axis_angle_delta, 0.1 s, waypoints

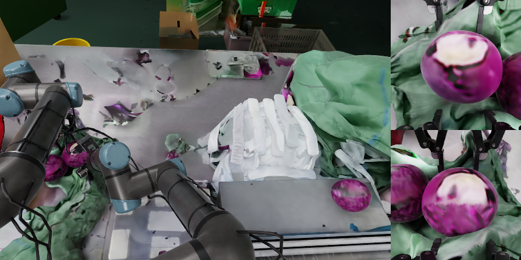R 624 385 58, 33 52 -79, 85 -53 0, 52. L 692 500 64, -17 -27 -95, -85 53 0, 51. Camera 149 21 902, 64 1 -77, 11 -99 8

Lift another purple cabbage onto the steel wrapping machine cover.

right position: 0.4 0.8 -1.7; rotation: -0.17 0.95 -0.26 0.2; gripper: 5.2
left position: -0.6 -0.8 -1.7; rotation: -0.08 0.38 -0.92 0.2; gripper: 5.2
